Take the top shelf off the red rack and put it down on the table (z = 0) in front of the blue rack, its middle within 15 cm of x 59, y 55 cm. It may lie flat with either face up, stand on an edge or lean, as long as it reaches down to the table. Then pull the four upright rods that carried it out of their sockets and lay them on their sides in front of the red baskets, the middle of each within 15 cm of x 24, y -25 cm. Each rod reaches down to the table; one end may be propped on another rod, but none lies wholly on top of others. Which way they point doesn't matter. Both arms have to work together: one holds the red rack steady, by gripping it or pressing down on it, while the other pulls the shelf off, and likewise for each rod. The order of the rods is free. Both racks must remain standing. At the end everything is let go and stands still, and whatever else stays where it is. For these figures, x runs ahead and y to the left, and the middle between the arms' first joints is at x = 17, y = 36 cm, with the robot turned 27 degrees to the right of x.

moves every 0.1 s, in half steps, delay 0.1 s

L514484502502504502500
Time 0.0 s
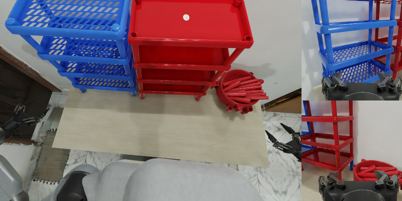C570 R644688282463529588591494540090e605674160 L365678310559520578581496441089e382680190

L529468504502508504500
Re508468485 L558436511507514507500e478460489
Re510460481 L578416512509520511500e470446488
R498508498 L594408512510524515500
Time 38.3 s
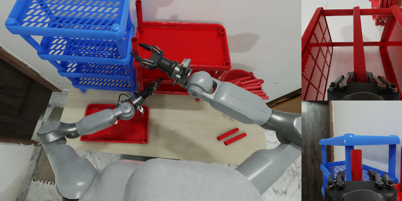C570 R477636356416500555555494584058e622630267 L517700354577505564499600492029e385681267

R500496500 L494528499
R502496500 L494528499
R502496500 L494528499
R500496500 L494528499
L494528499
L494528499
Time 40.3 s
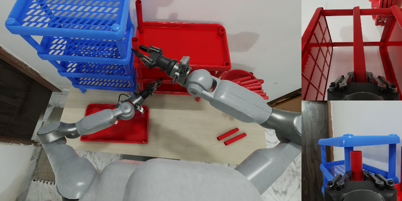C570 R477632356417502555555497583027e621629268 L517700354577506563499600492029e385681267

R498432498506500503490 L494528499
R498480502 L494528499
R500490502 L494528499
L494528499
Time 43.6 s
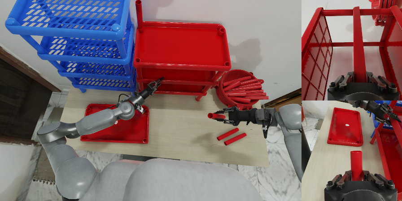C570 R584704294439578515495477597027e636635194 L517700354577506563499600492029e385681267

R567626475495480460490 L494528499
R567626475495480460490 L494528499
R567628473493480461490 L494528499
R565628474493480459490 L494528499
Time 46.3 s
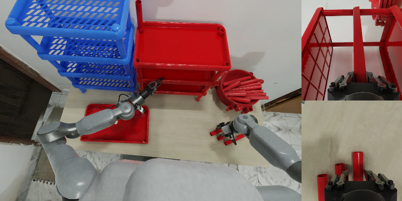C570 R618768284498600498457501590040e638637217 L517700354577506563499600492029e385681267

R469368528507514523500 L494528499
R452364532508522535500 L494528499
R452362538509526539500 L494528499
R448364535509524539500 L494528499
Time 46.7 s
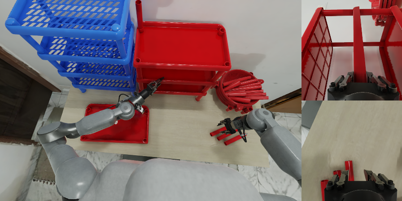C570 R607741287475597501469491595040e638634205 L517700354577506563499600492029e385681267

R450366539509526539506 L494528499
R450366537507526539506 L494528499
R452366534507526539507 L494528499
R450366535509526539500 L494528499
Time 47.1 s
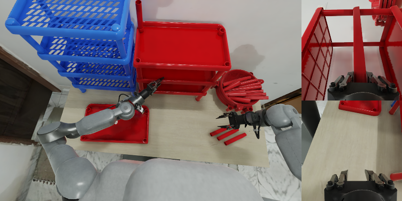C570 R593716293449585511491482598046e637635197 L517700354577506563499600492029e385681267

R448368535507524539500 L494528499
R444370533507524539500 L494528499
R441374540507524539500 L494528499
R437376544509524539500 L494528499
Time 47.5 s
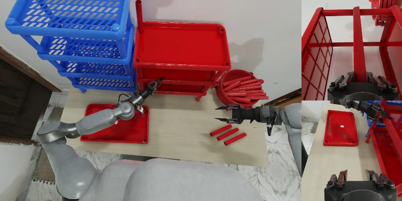C570 R580690299429566524514480597048e636636193 L517700354577506563499600492029e385681267

R434382549509522537505 L494528499
R430386551507522535505 L494528499
R423392560506522533505 L494528499
R417398565508520531500 L494528499
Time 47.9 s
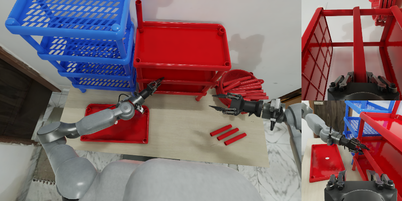C570 R567670309420547538534482592052e635637193 L517700354577506563499600492029e385681267

R412408570508518529500 L494528499
R411416574507516527500 L494528499
R405428579507514525500 L494528499
R402434583505514524500 L494528499
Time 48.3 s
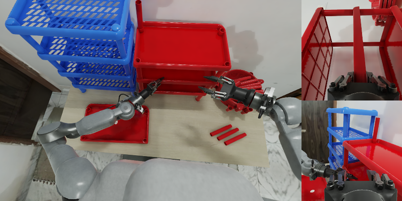C570 R548650328420525554553487584054e637636203 L517700354577506563499600492029e385681267

R398446587504512520500 L494528499
R396452590506510517500 L494528499
R395464596506510515500 L494528499
R396474600504508514500 L494528499
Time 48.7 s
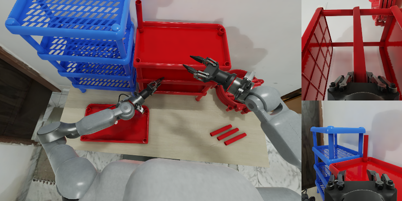C570 R530639348424511564564492577054e637632224 L517700354577506563499600492029e385681267

R396482602503508510500 L494528499
R398488606505508507500 L494528499
R396492606505506505500 L494528499
R399496612503506506500 L494528499
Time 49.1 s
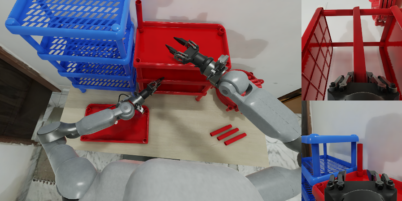C570 R514636368428505569569493572054e632630247 L517700354577506563499600492029e385681267

R399494612505506505500 L494528499
R399496612505506505500e411490626 L494528499
R404496603502506504500e409492610 L494528499
R411500594502504502500 L494528499
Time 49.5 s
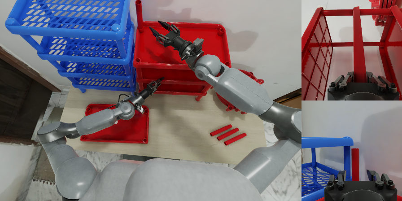C570 R497635390432501574573494568054e618629271 L517700354577506563499600492029e385681267

R423496576 L494528499
R433498563 L494528499
R447494547 L494528499
R458494538 L494528499
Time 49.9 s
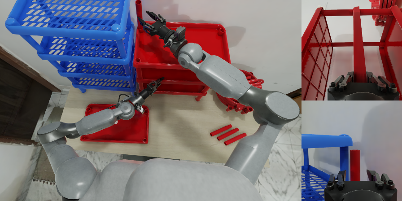C570 R482635406433500574574494567054e603629286 L517700354577506563499600492029e385681267

R476496521 L494528499
R491496507 L494528499
R500496502 L494528499
R502494502 L494528499
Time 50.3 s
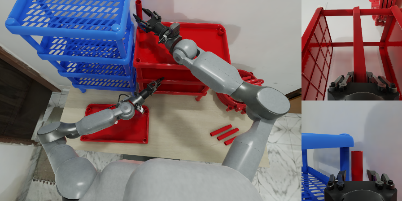C570 R480635409433500574574494567054e599629289 L517700354577506563499600492029e385681267

R500494502 L494528499
R500496500 L494528499
L494528499
L494528499
L494528499
R500498502500502502460 L494528499
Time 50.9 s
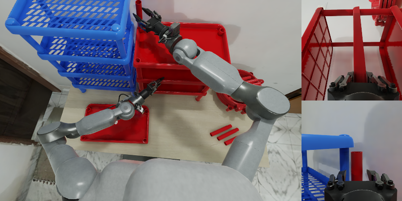C570 R480635409433499574574494567054e599629289 L517700354577506563499600492029e385681267

R500498502500502502460 L494528499
R498498500500500502460 L494528499
R498498500500500502475 L494528499
R498498500500500502475 L494528499
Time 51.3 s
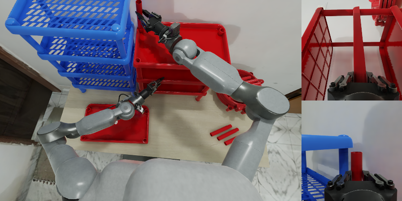C570 R480635409434499575575495566026e598629289 L517700354577506563499600492029e385681267

R498496500500500500475 L494528499
R498486500 L494528499
R498474500 L494528499
R500454500 L494528499
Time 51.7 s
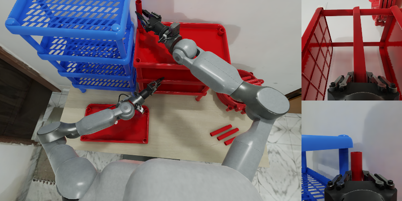C570 R480635409434500575575495566026e598629289 L517700354577506563499600492029e385681267

R500432500 L494528499
R500422500504500503490 L494528499
R500418500507500505490 L494528499497498504490
R502460500 L494528499
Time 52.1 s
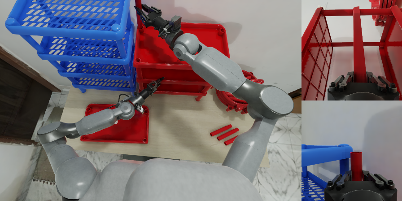C570 R479624409434499575575495566026e598626289 L517700354577505563499600493029e385681267

R502494502 L494528499494498503490
L494528499494500503490
L494528499494500503490
L494528499495500505490
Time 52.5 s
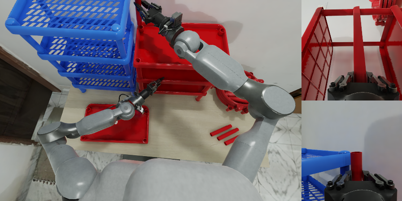C570 R479623409434499575575495566026e599624288 L517700354577505564500600493029e385681267

L494528499495500505490
L494528499495500505490
L494528499495500505490
L494528499495500505490
R512500482500498498490 L494528499495500505490
R524498465 L494528499495500505490
R548494431498494496490 L494520499497498504490
R565494407495492493490 L494512499497498504490
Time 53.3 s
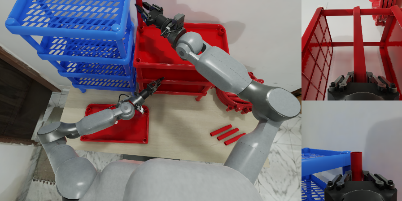C570 R481623403432500573573495568026e603624285 L517700354577505564500600492029e385681267

R583488391495490493490 L494508499495500505534
R588486382495490493490 L494502499496500502534
R594488381495490493490 L494500501498500502530
R592488380495490493490 L500496500500500500512
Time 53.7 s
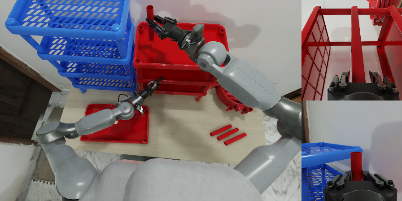C570 R495623381426508567567494574026e619622268 L516701354577508564497599490055e384680267

R594496383495490491490 L487498490
R594502381497488488490 L473498479
R597512387496488486490 L455500461
R599520391496488484490 L443496447
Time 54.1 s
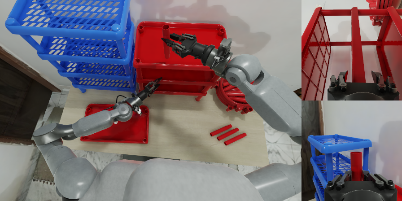C570 R511624356421518558558492581026e632624245 L513701351577508564497599490062e381678264

R600532397496488482490 L438498441
R600542399496488480490 L440496441e452460440
R597558407495486478490 L456498453e463470450
R596566413495486476490 L469498466
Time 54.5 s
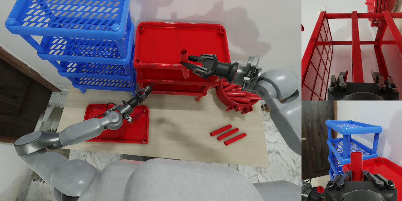C570 R531634331418533546544487589026e638629222 L500701339576509564497599490062e371670254

R593580422493486475490 L486496484
R592586428495484474490 L495498495
R587598437496484472490
R584608445494484470490
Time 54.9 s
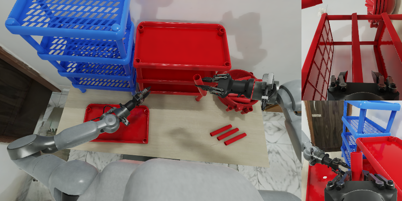C570 R549651315421551534529482594026e638634210 L498700337577508564497599490062e369668251

R577618452494482469490
R573622456494482467490
R568628461494482467490
R564628468496482468490
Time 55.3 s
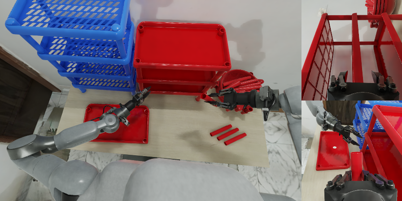C570 R563672307430568523513480597026e638636206 L498700337577508564497599490062e369668251

R563634472496482468490
R561636472494482467490
R557636473494480467490
R555636473494480467490
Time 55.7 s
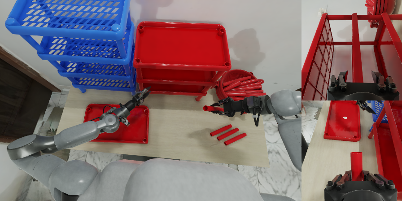C570 R579701302449585513492480598026e638635207 L498700337577508564498599490062e369668251

R555638473496480466490
R553636471496480466490
R551636469494480467490
R551636469494478469490
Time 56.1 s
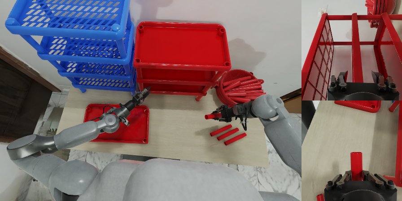C570 R591724299468594508477485596026e638635210 L498700337577508564498599490062e369668251

R550636467494478469490
R554636467494480467490
R543628470493484473490
R531622474493486479490
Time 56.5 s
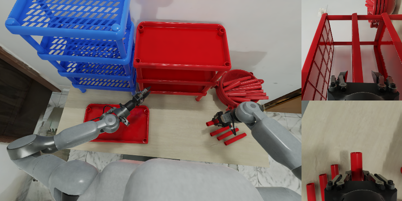C570 R603749296490599503462493592026e638635218 L498700337577508564498599490062e369668251

R518608480496490486490
R506596481495494493490
R502574486e492504551
R501560490e493502543
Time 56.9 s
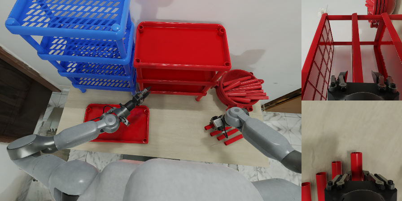C570 R607770293498600501457499590026e637637229 L498700337577508564498599490062e369668251

R501530496498498500515
R502510498500500500515
R499504496500500500513
R499504494500500500505
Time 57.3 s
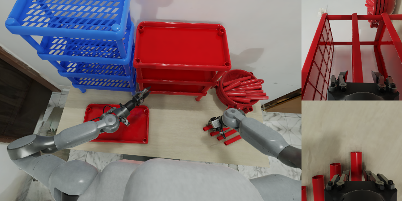C570 R607773294498600501456499590039e637637233 L498700337577508564498599490062e369668251

R499502492
R499502494
R501502496
hold
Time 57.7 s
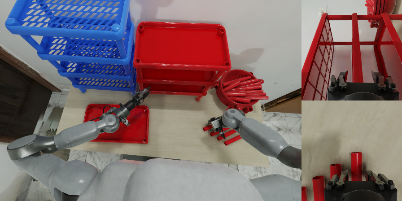C570 R607773293498600501456499590040e637637232 L498700337577508564498599490062e369668251

hold
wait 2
R500484500
R500466500
R499432504
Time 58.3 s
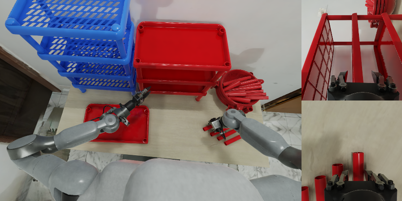C570 R607772292499600500456500590040e637636231 L498700337577508564498599490062e369668251

R499406508
R498396512
R498396514
R498420512
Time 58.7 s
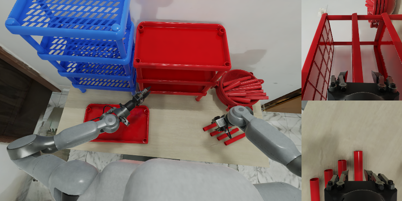C570 R607753292499600499456500590040e638634222 L498700337577508564498599490062e369668251

R500444512
R499472506
R497488506
R496496502
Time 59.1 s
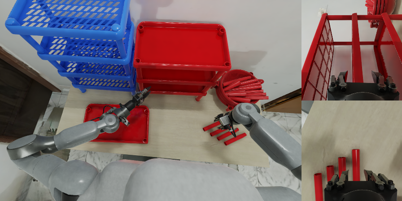C570 R607747293499600500456499590040e639634218 L498700337577508564498599490062e369668251

R498496502
R498496502
R498496502
R498496502
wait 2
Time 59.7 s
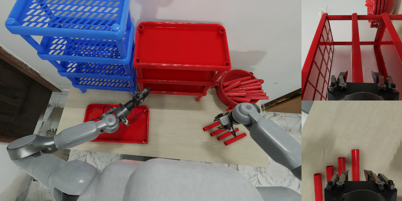C570 R607746293498600501456499590040e639634217 L498700337577508564498599490062e369668251

hold
hold
hold
hold
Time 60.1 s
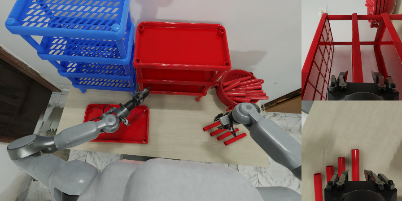C570 R607746293498600501456499590040e639634217 L498700337577508564498599490062e369668251

hold
hold
hold
hold
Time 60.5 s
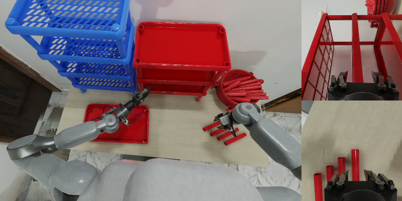C570 R607746293498600501456499590040e639634217 L498700337577508564498599490062e369668251

hold
hold
hold
hold
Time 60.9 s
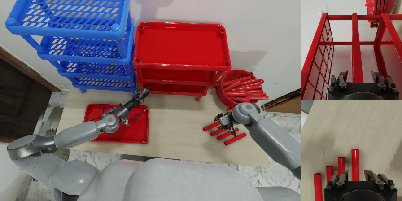C570 R607746293498600501456499590040e639634217 L498700337577508564498599490062e369668251

done
